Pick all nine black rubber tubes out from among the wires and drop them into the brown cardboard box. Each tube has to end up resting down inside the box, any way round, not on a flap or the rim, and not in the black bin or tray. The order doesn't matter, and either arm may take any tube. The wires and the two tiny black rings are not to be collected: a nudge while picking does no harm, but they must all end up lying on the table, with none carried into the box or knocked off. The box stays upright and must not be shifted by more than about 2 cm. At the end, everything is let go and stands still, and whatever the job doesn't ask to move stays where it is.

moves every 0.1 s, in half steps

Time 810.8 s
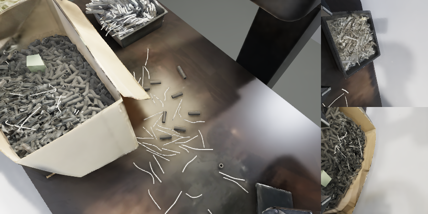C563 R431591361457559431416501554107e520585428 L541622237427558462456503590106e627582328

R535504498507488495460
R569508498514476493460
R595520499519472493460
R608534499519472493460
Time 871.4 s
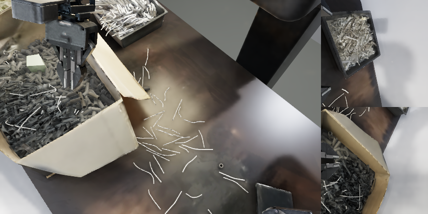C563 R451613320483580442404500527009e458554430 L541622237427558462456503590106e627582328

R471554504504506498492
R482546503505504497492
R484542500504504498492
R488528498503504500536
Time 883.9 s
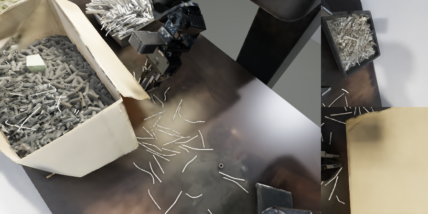C563 R488653345452582468444500583012e513579442 L541622237427558462456503590106e627582328

R500500500500500500489
R503500500500500500491
R501500498500500500491
R501500498500500500491
R509486505
R515472510
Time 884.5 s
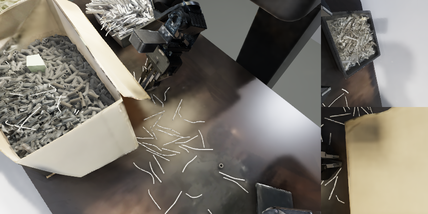C563 R488651344452582468444500583010e514579442 L541622237427558462456503590106e627582328

R524458518
R530450523
R521468515
R512492507e514494509
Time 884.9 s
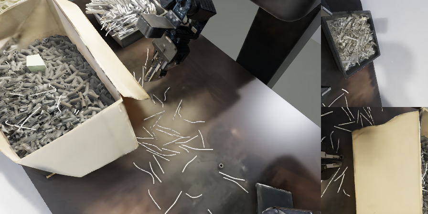C563 R492643347452582468444500583010e514576447 L541622237427558462456503590106e627582328

R502502504e510498503
hold
hold
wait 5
R490464499491492511491
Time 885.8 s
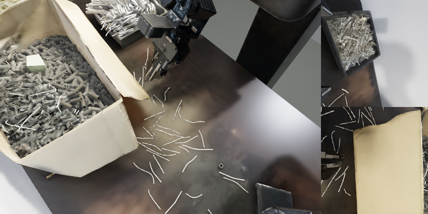C563 R492642347451581467443500582010e515575448 L541622237427558462456503590106e627582328

R482430500482484521491
R470406501481478526491
R463400503482478524491
R446398496481480523491e446444546
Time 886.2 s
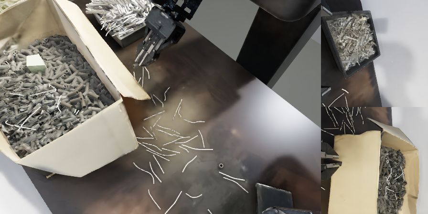C563 R485623346445566449432501574010e505567456 L541622237427558462456503590106e627582328

R439404496483478520491e443442541
R425412492486480517491
R415418489488480514491
R415438486492482509491
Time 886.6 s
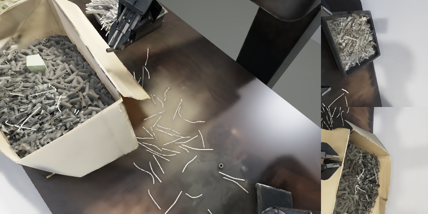C563 R472607344448556435422502563009e492555462 L541622237427558462456503590106e627582328

R422458487496486507491
R425468487496488507491
R448478490498492506491
R445492491502492504491
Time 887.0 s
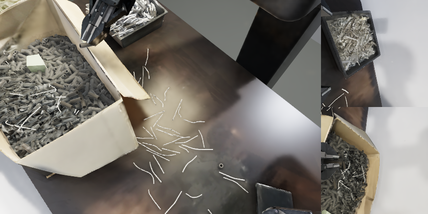C563 R461602342452553430418501557009e483548462 L541622237427558462456503590106e627582328

R436504486503488500491
R416504485503488503491e472492487
R442500491502494504491e486500491
R448514490502494501491
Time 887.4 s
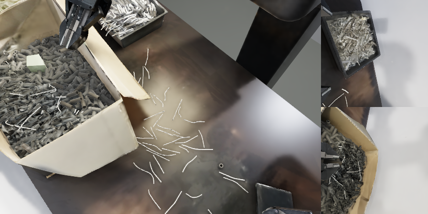C563 R449604339459555427413501549009e478547460 L541622237427558462456503590106e627582328

R449534486505490497491
R432542488508490499491
R453522487503494500491
R461530491506492499491
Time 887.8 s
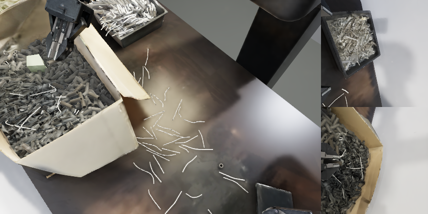C563 R440611337466559427410501543009e474550455 L541622237427558462456503590106e627582328

R464550490511486496491
R457550493513490497491
R464538490514488496491
R474536491519482493492
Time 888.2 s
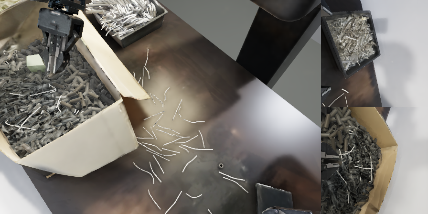C563 R436623337477569431406501533009e471553450 L541622237427558462456503590106e627582328

R478520492511490499514
R482502490500498503513
R497486497500500500510
R497468500
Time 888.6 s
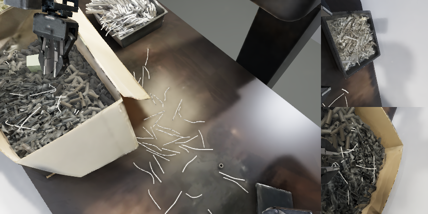C563 R434623336480571433405501530020e469553448 L541622237427558462456503590106e627582328

R503432505e496472517
R511410512e495458527
R508440509
R501482506
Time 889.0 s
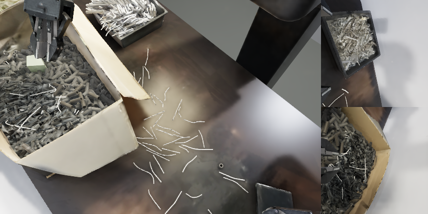C563 R436610337479570432405501530020e468548451 L541622237427558462456503590106e627582328

R501502506
hold
hold
hold
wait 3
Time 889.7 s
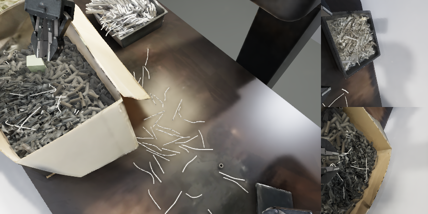C563 R436610337479571433405500530020e468548451 L541622237427558462456503590106e627582328

R489478517496506502540
R476456535493514502540
R470450551495516503538
R472454555496516505520
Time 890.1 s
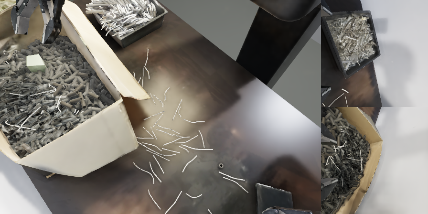C563 R430600343471566431408500539064e469539457 L541622237427558462456503590106e627582328

R480468549497516503509
R486480538496516502500
R496494520496510499500
R501500508
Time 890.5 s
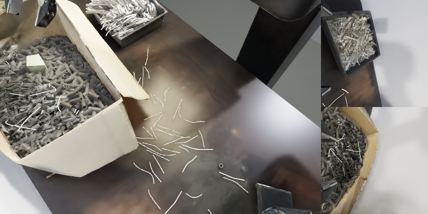C563 R428596349464564432411500546069e475539462 L541622237427558462456503590106e627582328

hold
hold
hold
hold
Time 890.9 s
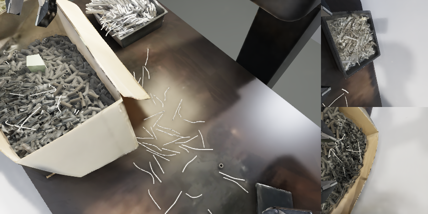C563 R428596349464564432412500547069e476539462 L541622237427558462456503590106e627582328

hold
hold
hold
hold
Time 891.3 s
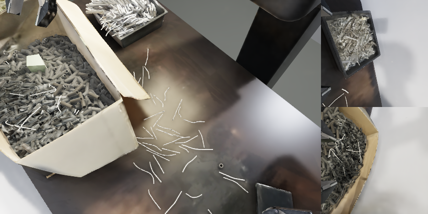C563 R428596349464564432412500547069e476539462 L541622237427558462456503590106e627582328

hold
hold
hold
hold
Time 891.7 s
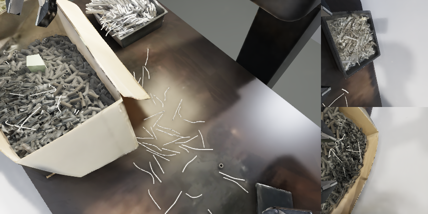C563 R428596349464564432412500547069e476539462 L541622237427558462456503590106e627582328

done
